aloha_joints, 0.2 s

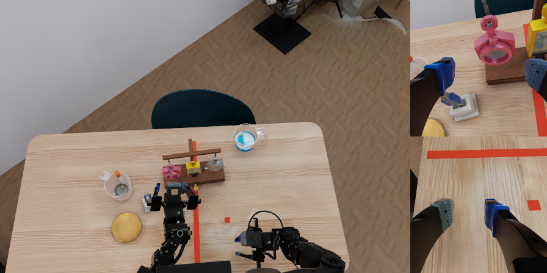R joints 24 59 -73 70 3 32 43, 164 -133 72, 5 79 -61, 100 -6 0, 34. L joints -6 -6 34 93 11 35 33, 350 73 174, 90 16 -41, 5 -96 -26, 76. Camera -29 -26 1299, 44 -2 -90, -6 -100 -1
[-0.105, -0.109, 0.599, 1.619, 0.196, 0.608, 0.577, 0.80, 0.425, 1.036, -1.269, 1.228, 0.055, 0.560, 0.751, 0.36]

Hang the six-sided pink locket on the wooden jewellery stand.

done
